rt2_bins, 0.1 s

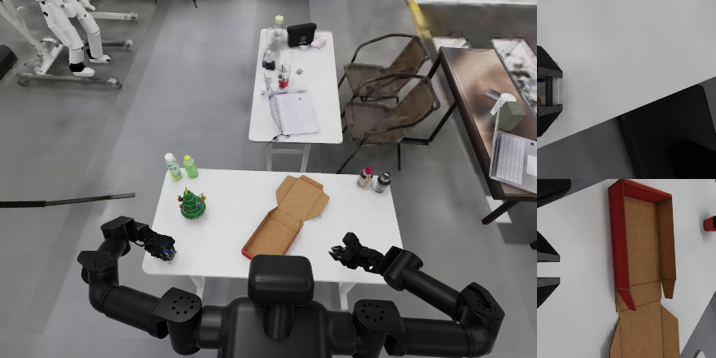R 343 -245 157, 41 57 -71, 82 -58 0, 15. L 335 455 70, -13 -37 -92, -94 33 0, 26. Camera -103 28 1376, 55 1 -84, 3 -100 1

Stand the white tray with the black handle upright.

0 128 128 128 128 128 128 217 127 128 124 129 128 116 232
